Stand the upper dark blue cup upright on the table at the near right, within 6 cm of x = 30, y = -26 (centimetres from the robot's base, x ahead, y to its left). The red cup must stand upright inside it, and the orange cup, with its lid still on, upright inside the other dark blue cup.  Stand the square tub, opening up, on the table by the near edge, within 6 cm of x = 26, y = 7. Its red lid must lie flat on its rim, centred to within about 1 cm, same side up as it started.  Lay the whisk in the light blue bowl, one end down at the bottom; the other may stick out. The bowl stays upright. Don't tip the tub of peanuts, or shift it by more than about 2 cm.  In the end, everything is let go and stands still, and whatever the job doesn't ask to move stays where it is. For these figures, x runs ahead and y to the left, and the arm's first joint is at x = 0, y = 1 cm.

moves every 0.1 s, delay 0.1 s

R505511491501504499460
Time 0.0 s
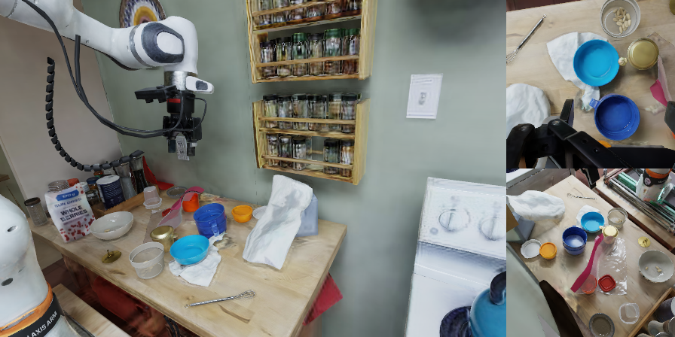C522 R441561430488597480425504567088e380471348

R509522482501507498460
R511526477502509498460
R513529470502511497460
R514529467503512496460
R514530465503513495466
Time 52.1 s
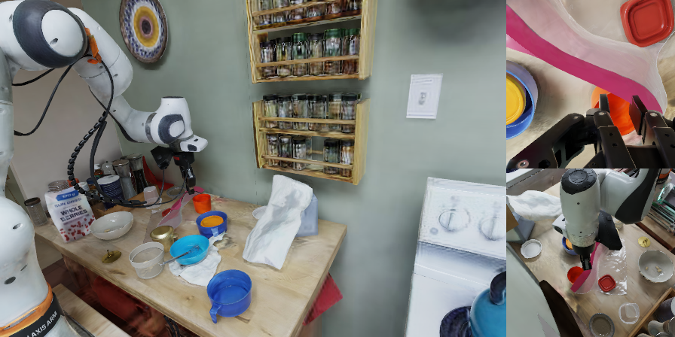C522 R429612482498600510456490589026e396483382

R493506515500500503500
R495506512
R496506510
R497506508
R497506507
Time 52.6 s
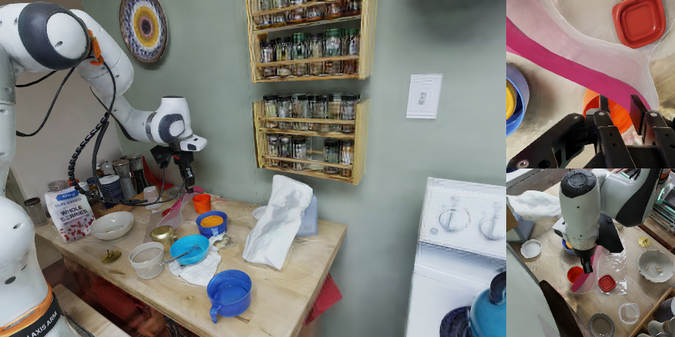C522 R428612484497599510455490589026e397484383

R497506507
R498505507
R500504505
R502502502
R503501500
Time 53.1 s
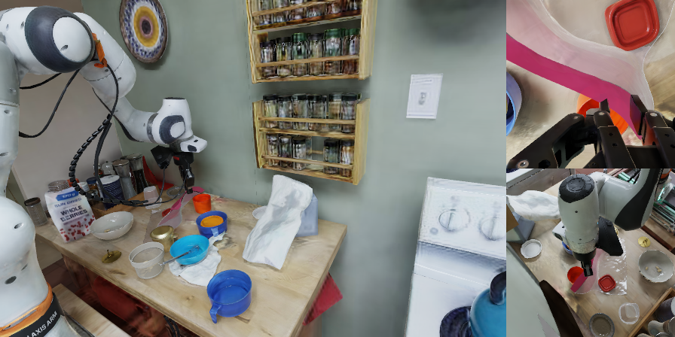C522 R426613486495599510456489589026e397485385

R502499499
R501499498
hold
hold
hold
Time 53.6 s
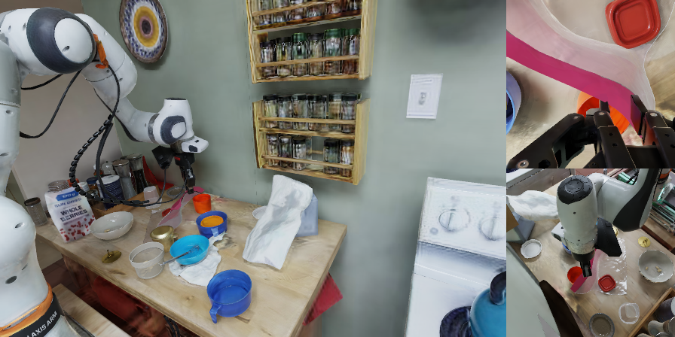C522 R427613486495599510456489589026e398485385

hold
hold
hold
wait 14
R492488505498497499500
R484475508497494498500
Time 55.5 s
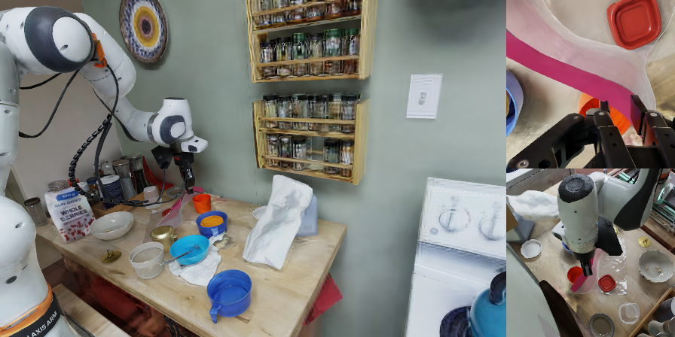C522 R427613485495599509456489589026e397485385

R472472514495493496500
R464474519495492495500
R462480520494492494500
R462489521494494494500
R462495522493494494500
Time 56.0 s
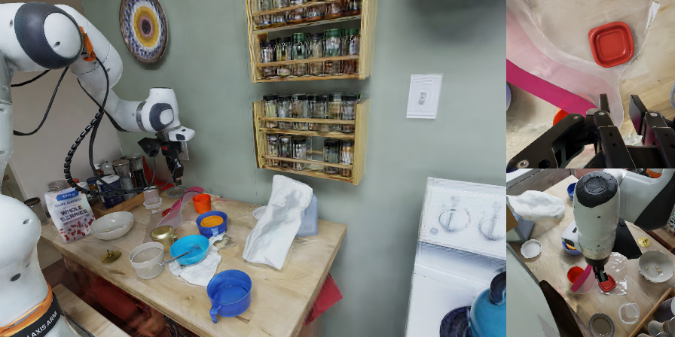C522 R414604489497600504446494584026e392483384

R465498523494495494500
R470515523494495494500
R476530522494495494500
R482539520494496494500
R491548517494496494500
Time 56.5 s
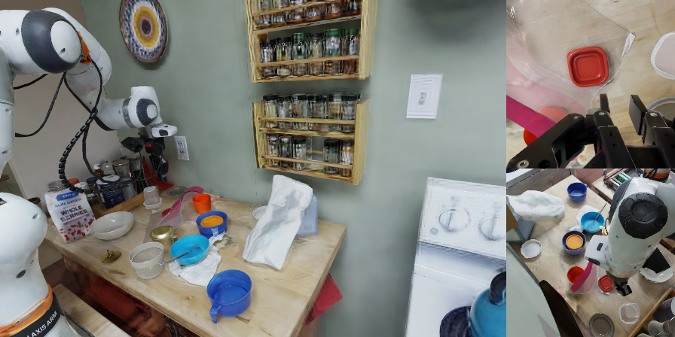C522 R400605493502600498438503578026e388485388

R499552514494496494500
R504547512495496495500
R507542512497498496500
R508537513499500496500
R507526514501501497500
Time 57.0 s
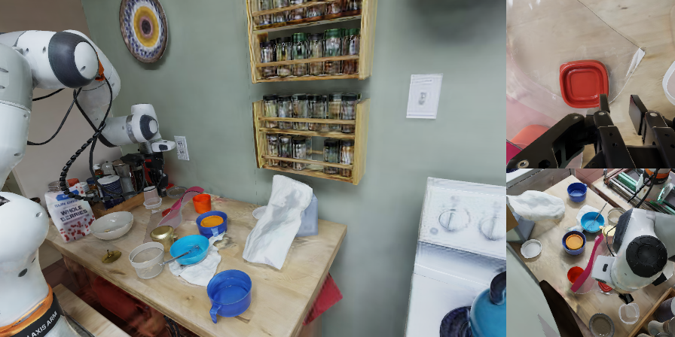C522 R397620493505599490433511573026e389492397

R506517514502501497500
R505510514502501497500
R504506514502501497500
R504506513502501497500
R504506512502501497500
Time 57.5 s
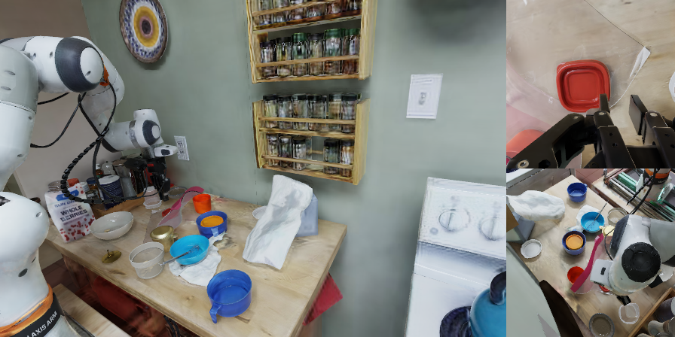C522 R398624494505599490433511573026e390494400

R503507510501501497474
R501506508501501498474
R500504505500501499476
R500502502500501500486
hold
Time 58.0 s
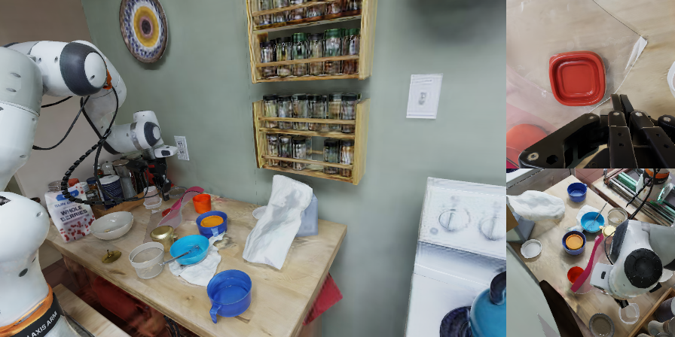C522 R399626497508599491434512574002e390496401

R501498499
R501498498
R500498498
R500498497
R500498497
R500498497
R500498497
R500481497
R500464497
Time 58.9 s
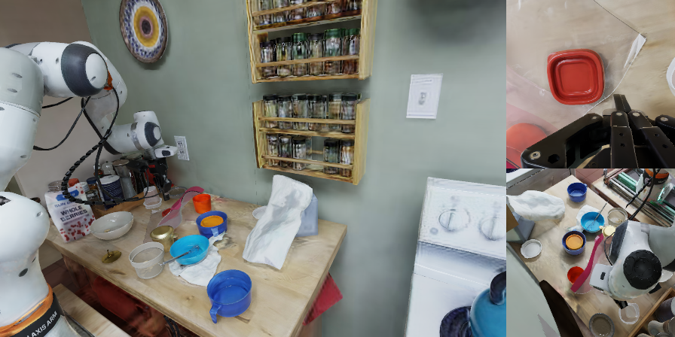C522 R399626497508599491434512574000e390496401

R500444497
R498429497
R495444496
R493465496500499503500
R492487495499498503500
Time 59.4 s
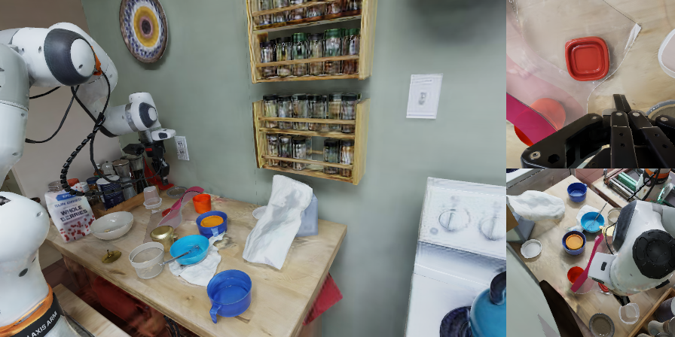C522 R401608498511599492436513576000e388491396

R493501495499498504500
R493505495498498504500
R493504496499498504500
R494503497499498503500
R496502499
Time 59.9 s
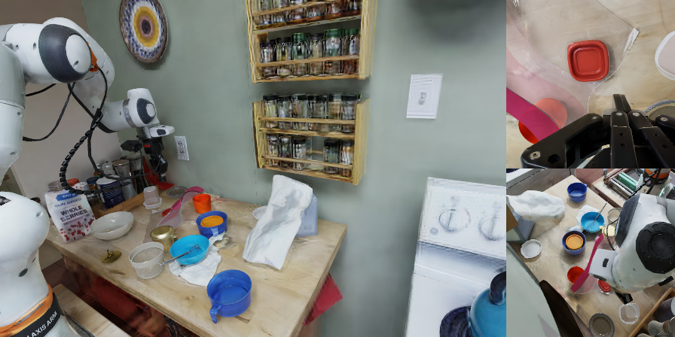C522 R400606497509599491435512575000e388489394

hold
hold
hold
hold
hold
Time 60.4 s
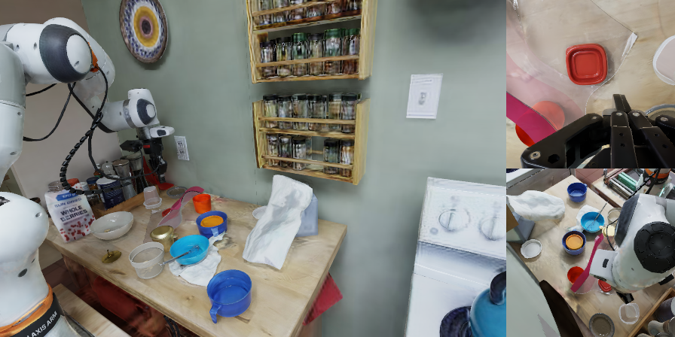C522 R399606496508599491434512574000e388489394

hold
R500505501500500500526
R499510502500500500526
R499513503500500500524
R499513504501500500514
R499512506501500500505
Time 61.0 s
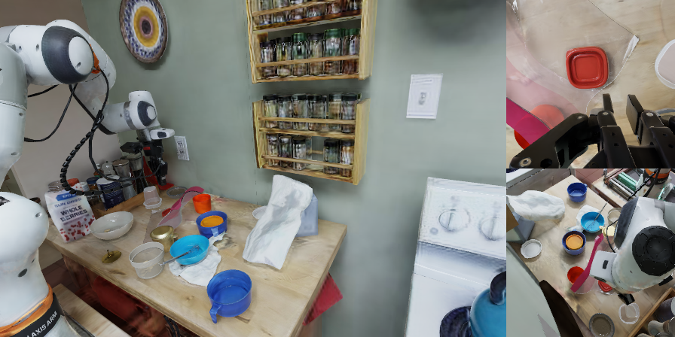C522 R399609496507599490434512574023e389490395

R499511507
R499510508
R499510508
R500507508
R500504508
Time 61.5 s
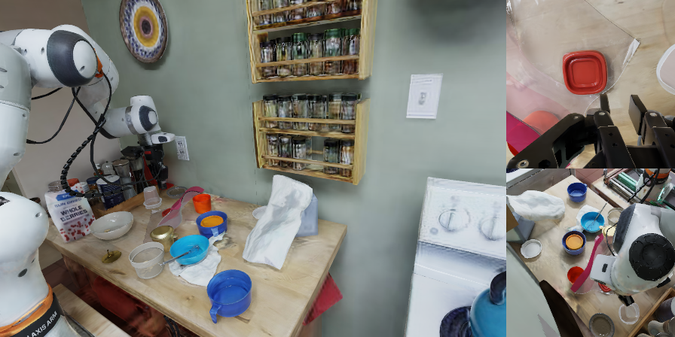C522 R398613495506599489434512574025e389491396

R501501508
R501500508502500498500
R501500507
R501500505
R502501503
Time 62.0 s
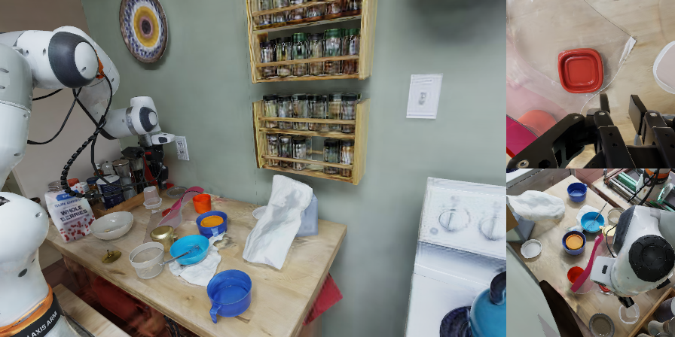C522 R398613497506599491433511574025e389492397

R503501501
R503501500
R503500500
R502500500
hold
